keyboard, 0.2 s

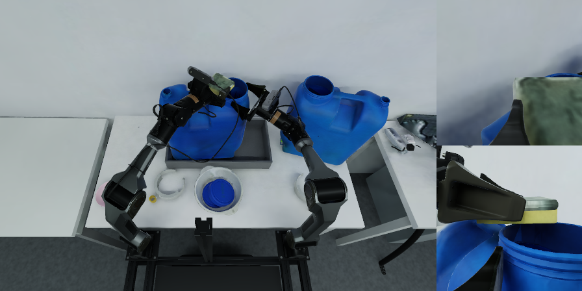R 96 613 575, -84 -18 52, 53 -1 85, 100. L 12 572 580, 58 22 78, 80 0 -60, 72. Camera 996, 2 86 51, 100 -2 0

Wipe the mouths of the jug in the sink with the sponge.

R> x20 L> f1 x11
